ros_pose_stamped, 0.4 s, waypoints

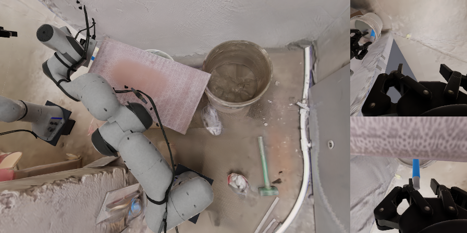R 406 296 291, 11 27 -96, -99 0 -11, 50. L 343 536 508, 46 0 -89, -2 100 -1, 89. Camera 232 -503 1150, 7 24 -97, 40 -90 -19
right_pose: {position: {x: 0.4057, y: 0.2963, z: 0.2908}, orientation: {x: -0.706, y: 0.693, z: 0.056, w: 0.136}}
right_gripper: {position: 0.0495}
left_pose: {position: {x: 0.3435, y: 0.5360, z: 0.5083}, orientation: {x: -0.011, y: 0.972, z: -0.004, w: 0.236}}
left_gripper: {position: 0.0886}

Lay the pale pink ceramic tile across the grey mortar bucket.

right_pose: {position: {x: 0.4046, y: 0.2960, z: 0.2915}, orientation: {x: -0.705, y: 0.694, z: 0.059, w: 0.136}}
right_gripper: {position: 0.0504}
